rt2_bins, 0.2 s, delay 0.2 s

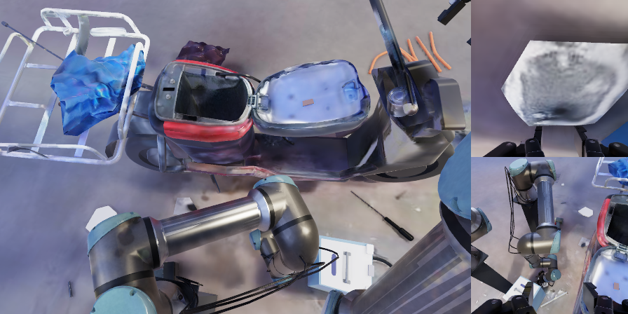R 538 -238 1036, -36 46 -81, 86 50 -10, 62. L 183 -87 15, -61 -21 -77, 34 -94 0, 40. Camera 93 28 1397, 41 16 -90, 17 -98 -9

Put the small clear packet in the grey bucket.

0 128 128 128 128 128 128 75 128 128 128 128 128 128 137
